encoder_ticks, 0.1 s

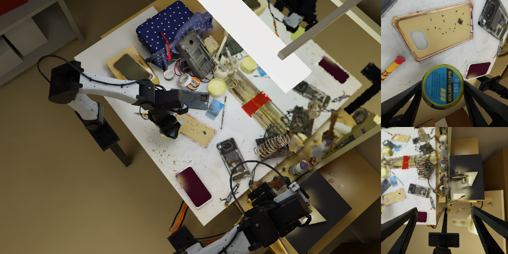R joints -10 75 94 -80 -8 -8, 281 -336 303, 49 5 -87, 1 -100 -5, 98. L joints -37 83 52 -44 17 -41, 202 96 84, 2 -38 -92, 4 -92 38, 76. Camera 22 -255 1338, 19 24 -95, 79 -62 0
1935,2905,3115,1137,1960,1958,98,1630,2996,2638,1551,2245,1577,76

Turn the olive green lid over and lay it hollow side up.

1982,2866,3029,1193,1893,2071,98,1671,3060,2717,1519,2340,1536,69
